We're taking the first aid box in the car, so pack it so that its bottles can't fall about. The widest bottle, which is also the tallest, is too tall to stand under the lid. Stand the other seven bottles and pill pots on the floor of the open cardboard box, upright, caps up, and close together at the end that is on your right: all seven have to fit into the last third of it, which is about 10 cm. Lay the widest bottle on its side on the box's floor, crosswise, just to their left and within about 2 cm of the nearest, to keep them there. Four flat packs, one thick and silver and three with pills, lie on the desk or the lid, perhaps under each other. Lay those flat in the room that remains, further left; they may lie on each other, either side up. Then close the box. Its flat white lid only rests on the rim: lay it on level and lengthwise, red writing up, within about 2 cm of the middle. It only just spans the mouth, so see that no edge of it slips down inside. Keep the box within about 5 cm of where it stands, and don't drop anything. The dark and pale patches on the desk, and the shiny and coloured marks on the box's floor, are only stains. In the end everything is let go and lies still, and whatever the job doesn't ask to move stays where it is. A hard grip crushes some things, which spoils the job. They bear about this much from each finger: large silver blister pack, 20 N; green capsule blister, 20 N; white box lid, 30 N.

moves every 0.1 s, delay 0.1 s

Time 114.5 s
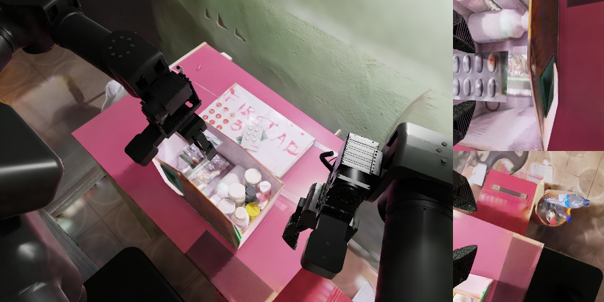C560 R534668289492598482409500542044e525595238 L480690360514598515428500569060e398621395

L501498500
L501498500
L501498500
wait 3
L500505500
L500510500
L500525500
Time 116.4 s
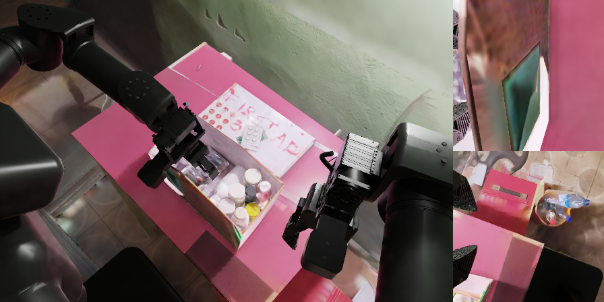C560 R534668289492598482409500542044e525595238 L481716360515598515428500570060e399632393

L499502501
L499502501
L499502501
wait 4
L500500500500500501514
L500500500500501501506
hold
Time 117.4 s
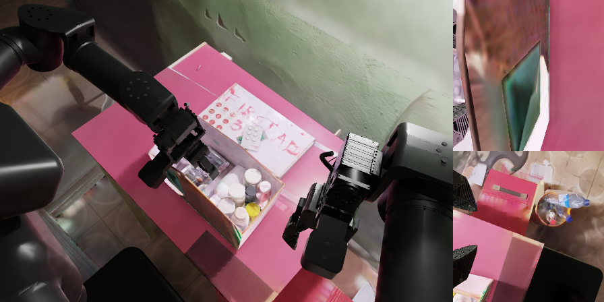C560 R534668289492598482409500542044e525595238 L480717360514598515428500570067e399632393

hold
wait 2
L500492500
L500485500
L501467501
L501454501
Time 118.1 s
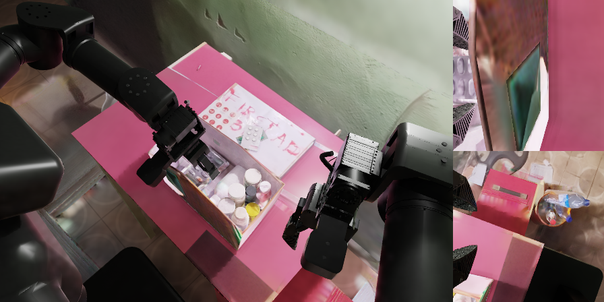C560 R534668289492598482409500542044e525595238 L480711359513598514429499570066e400629393

L509446506501497498500
L515445509501495498500
L527452517500491498500
L537459523500488498500
L541477527501485499500
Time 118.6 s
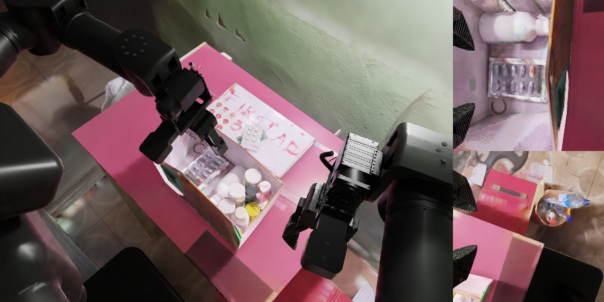C560 R534668289492598482409500542044e525595238 L489687365512598516421500561066e405621392

L543492527501483499500
L538516525500483500500
L535532524500483500500
L530542521500484501500
L526542518499486501500
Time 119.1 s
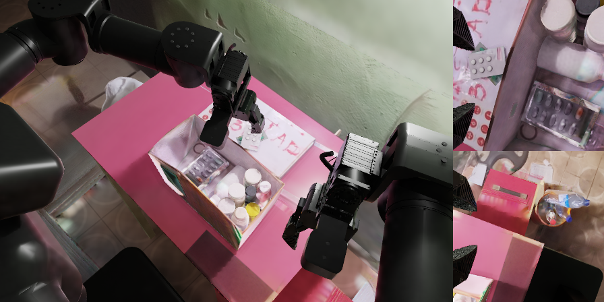C560 R534668289492598482409500542044e525595238 L509694377508598520406501535066e419621384

L518531513499490501500
L511521509500493501500
L506510504500497500500
L501505501
L500502501
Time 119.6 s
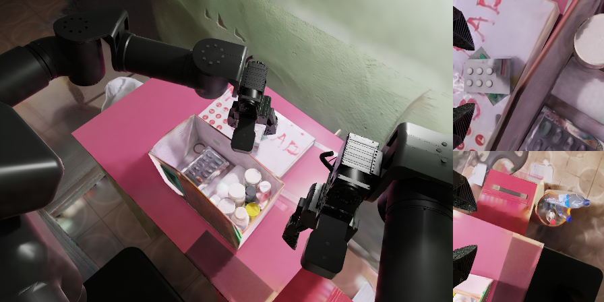C560 R534668289492598482409500542044e525595238 L515703381505598520403500525066e426626377

hold
hold
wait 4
L500503500500500500494
L500506500500501500494
L500508499500501500495
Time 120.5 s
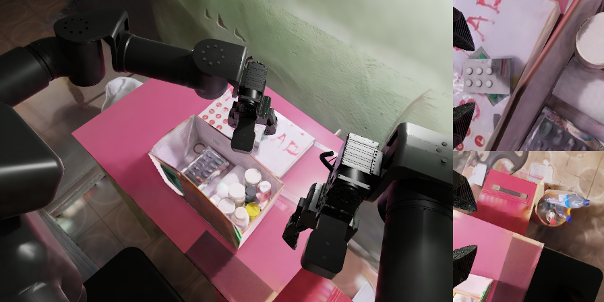C560 R534668289492598482409500542044e525595238 L515704381506598520403501526062e427627376

L500508499
L500506499
L500506499500501501500
L500507499
L500506500
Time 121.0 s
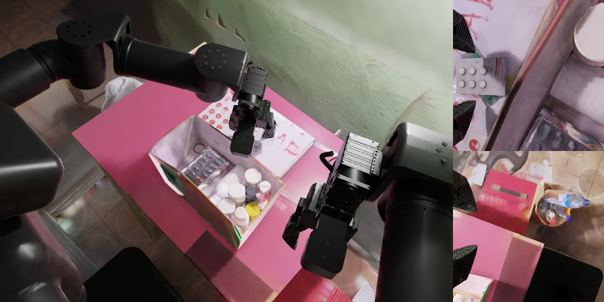C560 R534668289492598482409500542044e525595238 L515708381506598520404500527061e427628376

L500506500
L500506500
L500506499
L500505500
L500505499
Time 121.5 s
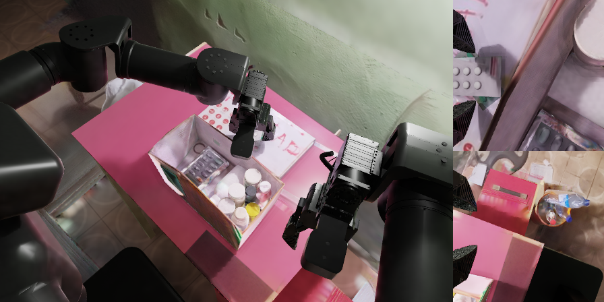C560 R534668289492598482409500542044e525595238 L515711381505598520404500527061e427629375

L500505499
L500505499
L500500500
L500500500
L500499500
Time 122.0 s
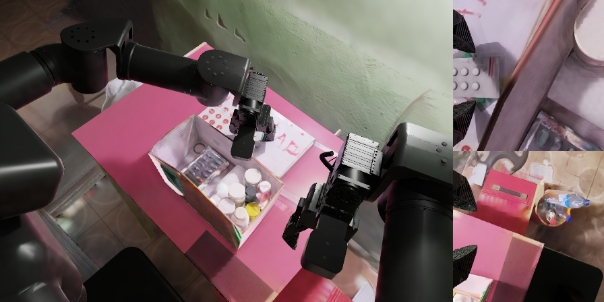C560 R534668289492598482409500542044e525595238 L515711381505598520404500527061e428629374

hold
L499498500
L499498500
hold
L499499500500499500494
L499498499500499500494
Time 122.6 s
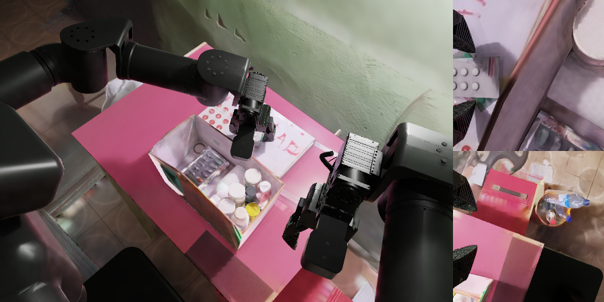C560 R534668289492598482409500542044e525595238 L515711381505598520404500527060e428629375

L499498499500500500489
L500498499500500500489
L500498500500500500489
L500499500500500500489
L500499500500500500489
